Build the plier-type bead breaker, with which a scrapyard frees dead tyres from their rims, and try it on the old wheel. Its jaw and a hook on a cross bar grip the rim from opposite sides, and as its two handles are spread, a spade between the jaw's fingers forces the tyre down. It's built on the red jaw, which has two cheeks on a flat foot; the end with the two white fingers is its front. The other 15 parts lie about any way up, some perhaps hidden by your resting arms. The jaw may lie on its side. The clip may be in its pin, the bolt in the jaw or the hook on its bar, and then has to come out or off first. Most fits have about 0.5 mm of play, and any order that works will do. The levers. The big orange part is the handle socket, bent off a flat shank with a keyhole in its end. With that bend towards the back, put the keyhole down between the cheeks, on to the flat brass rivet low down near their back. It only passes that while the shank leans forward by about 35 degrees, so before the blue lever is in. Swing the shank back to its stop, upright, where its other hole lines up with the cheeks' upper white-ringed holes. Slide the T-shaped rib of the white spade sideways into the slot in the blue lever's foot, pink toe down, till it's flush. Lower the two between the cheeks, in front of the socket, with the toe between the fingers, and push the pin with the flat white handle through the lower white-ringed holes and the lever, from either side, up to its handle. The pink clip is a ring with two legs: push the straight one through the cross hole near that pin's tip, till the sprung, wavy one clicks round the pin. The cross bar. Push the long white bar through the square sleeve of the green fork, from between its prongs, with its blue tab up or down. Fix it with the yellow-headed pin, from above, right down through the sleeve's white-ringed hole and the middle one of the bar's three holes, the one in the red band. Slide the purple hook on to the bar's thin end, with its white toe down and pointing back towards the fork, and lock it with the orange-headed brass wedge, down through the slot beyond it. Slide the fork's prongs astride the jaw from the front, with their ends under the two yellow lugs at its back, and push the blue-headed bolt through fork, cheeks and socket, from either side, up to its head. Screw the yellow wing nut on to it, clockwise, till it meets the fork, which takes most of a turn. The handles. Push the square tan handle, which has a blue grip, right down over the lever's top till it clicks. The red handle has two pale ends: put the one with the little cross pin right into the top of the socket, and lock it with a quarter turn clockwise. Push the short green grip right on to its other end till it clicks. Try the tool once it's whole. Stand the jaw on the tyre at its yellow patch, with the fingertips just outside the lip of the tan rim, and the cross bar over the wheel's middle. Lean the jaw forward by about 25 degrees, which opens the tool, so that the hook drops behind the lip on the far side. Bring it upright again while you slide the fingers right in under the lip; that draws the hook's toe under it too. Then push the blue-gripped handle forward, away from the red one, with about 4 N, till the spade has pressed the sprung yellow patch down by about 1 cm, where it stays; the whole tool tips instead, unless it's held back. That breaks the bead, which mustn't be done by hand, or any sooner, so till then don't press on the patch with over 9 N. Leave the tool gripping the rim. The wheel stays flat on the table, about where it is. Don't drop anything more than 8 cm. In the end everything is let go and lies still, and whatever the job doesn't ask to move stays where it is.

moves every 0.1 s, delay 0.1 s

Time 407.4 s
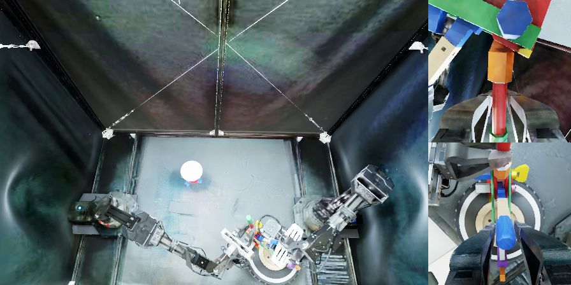C563 R564758275480596517564500577032 L541759288571514569568459439013

R498497499498501500518 L501498498
R496495500 L501498498
R495494501 L501498498
R495494501
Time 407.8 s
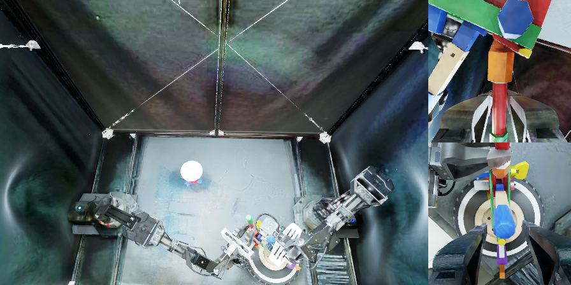C563 R565758275481597517564499577042 L541759288571514569568459439013

R496495501 L501498499
R500485499 L500498498
R503474498 L501499498
R507467496
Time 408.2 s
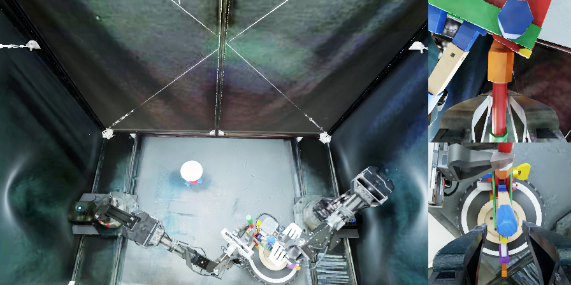C563 R564754275480597517565500576042 L541759288571514569568459439013

R509466494
R510470495497506500500
R512474498494513499500 L500498499
R514481504490526498500
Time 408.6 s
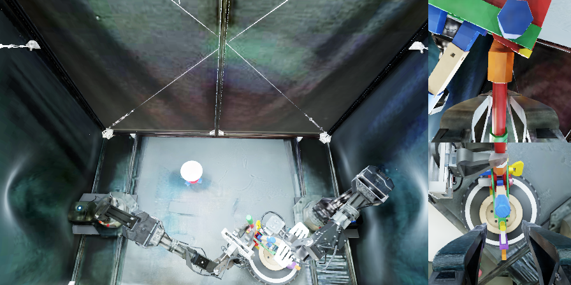C563 R568743273483597515573503568042 L541759287571514569568459439012

R516487508486534497500
R516490513484540497500
R515492513484542497500
R517495512484542496500
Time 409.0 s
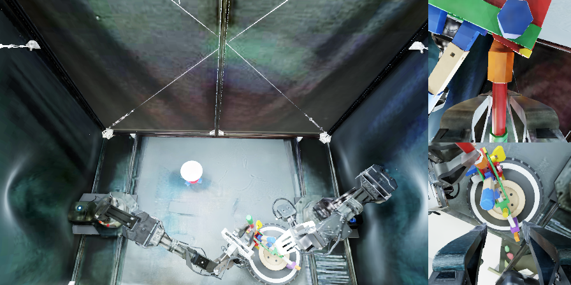C563 R572739274489599504595510531042 L541759287571514569568459439012

R518497512484542495500
R518498513484541495500
R518499512483541494500
R518499512483541494500
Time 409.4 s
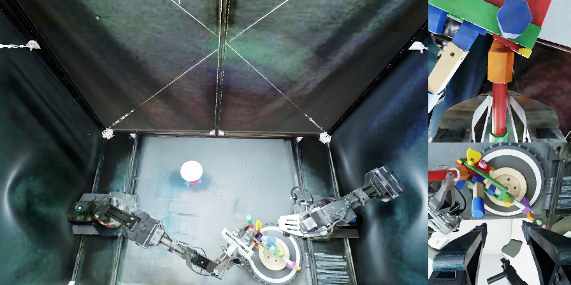C563 R577735276490599486595506471042 L541759287571514569567459439012

R518500511483542494500
R517503510484540494500
R516507509485537494500
R511521506489526495500
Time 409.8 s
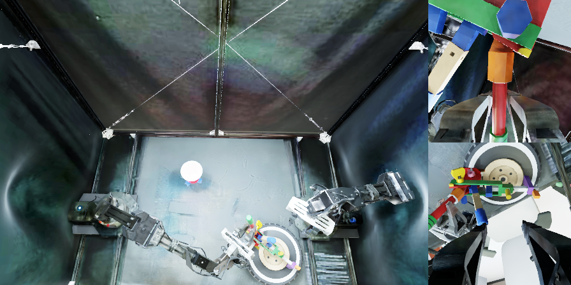C563 R581734279484595474571493430042 L541759287571514569567459439012

R507533503493517496500
R504531500496508496500
R502523500498504497500
R502515499499502497500
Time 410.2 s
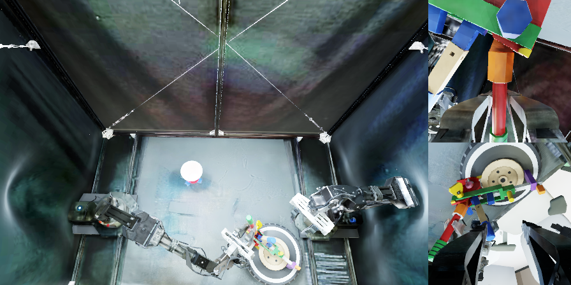C563 R581740279481594472563490423042 L541759287571514569567459439012

R502510499499501497500
R502508499499501497500
R502507499499500496500
R502507499499500497500
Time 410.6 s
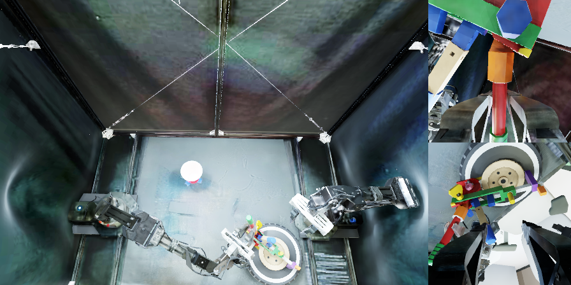C563 R581741279481594472563489423042 L541759287571514569567459439012

R501507500500501497500
R501506499
R501504499
R500502499
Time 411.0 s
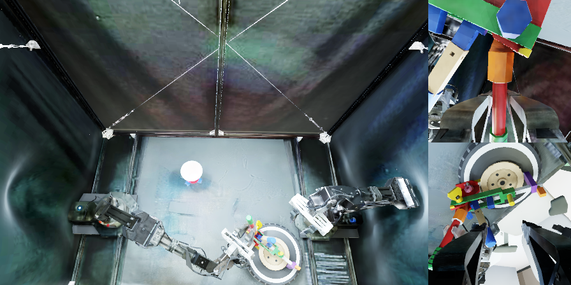C563 R582743279483594471562488423042 L541759287571514569567459439012

hold
hold
hold
hold
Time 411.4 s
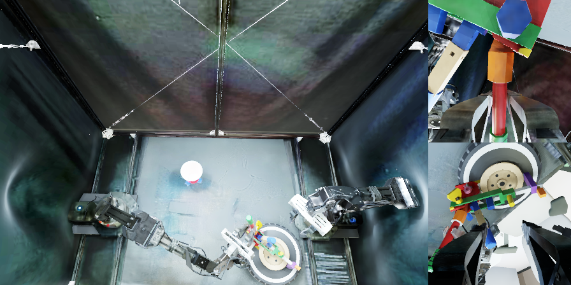C563 R582743279483594471562487423042 L541759287571514569567459439012

hold
hold
L500500501500500500526
L500499500500500500526
L500501500500500500520
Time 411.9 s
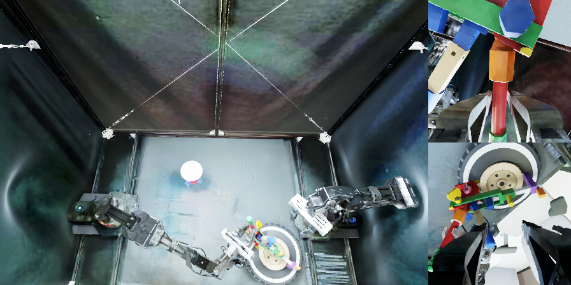C563 R582743279483594471562488423042 L541758286572513568567459438033

L500502504
L500503506
L500503506
L500502504
L493499497
L485497488
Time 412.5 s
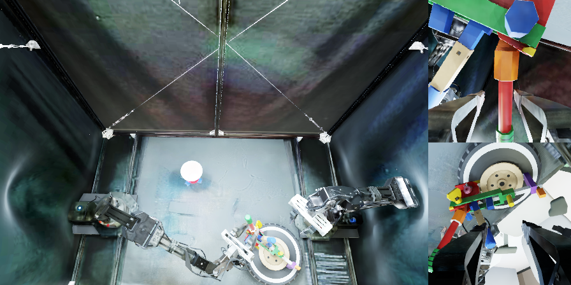C563 R582743279483594471562488423042 L540759286571513569567459439037

L479494481
L477489475
L471488475495499499500
L466490479491497499500
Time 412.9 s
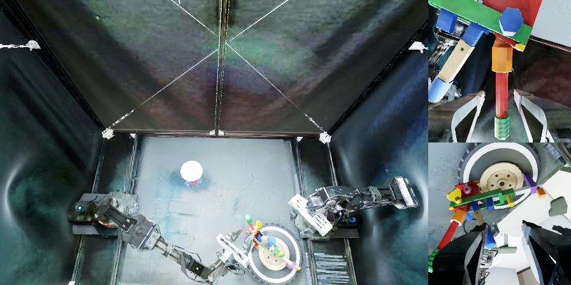C563 R582743279483594471562488423042 L534757280571515569568458440037

L452491487478493499500
L441494492467489499500
L432494495459486499500
L428497496455485500500
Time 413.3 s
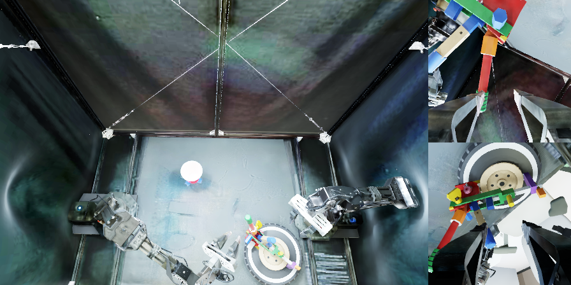C563 R582743279483594471562488423042 L516754278563538568572439467037

L426500496454485501500
L426501495454485501500
L426501495454485500500
L426503494454486500500
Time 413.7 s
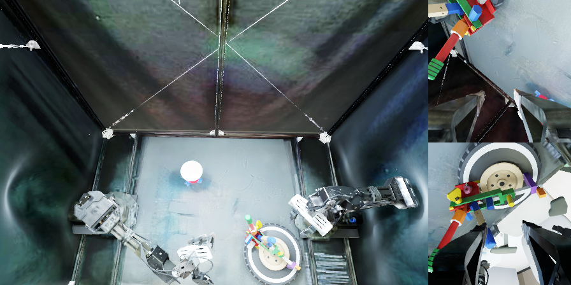C563 R582743279483594471562488423042 L490752280551571548573434520037

L427502492454486500500
L427504493454486501500
L428504493454486501500
L429505495454485501500
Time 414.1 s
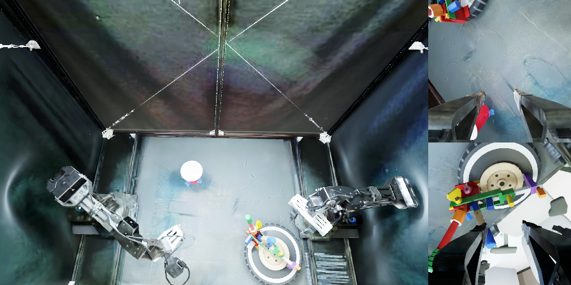C563 R582743279483594471562488423042 L464751280548587509564458564037

L435505494457486501500
L440506494460487502500
L459508494473491502500
L476509495484495503500
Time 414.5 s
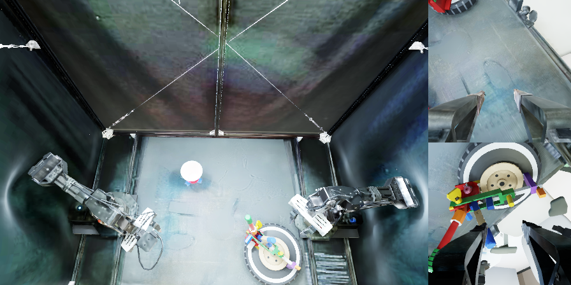C563 R582743279483594471562488423042 L442751280551582475551495586037

L490510496494499503500
L498510497498500503500
L501509497500500503500
L502509497501500503500
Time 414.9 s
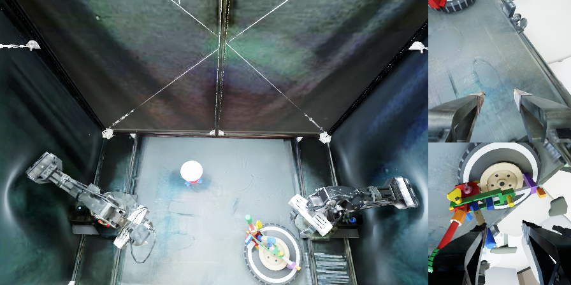C563 R582743279483594471562488423042 L439751280551581470550501587037

L502510497501501503500
L502510498502501503500
L501508498501501503500
L501505499
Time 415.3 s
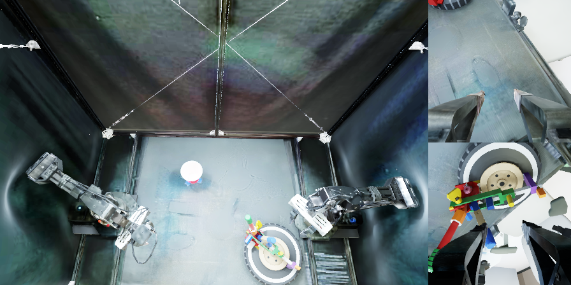C563 R582743279483594471562488423042 L440753279549582470550502587037

L501502500
hold
hold
hold
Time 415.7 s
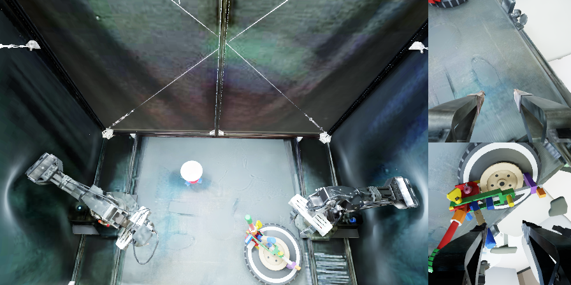C563 R582743279483594471562488423042 L440754279548582470550502586037

hold
hold
hold
hold
